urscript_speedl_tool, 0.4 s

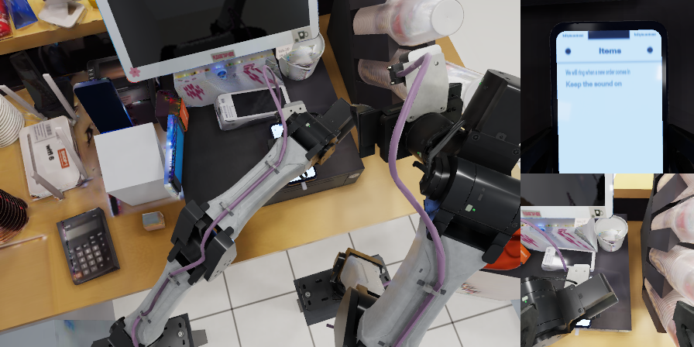R 179 503 291, -25 56 79, 95 0 31, 89. L 73 835 365, -12 91 39, 97 2 26, 72. Camera 963, 0 94 35, 100 0 0

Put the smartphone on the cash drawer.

speedl(in_tool([0.000, 0.000, 0.000, 0.00, 0.00, 0.00]), a=5) # right
rq_move(1) # right
speedl(in_tool([-0.004, 0.001, 0.009, 0.00, 0.00, 0.00]), a=5) # left
rq_move(166) # left
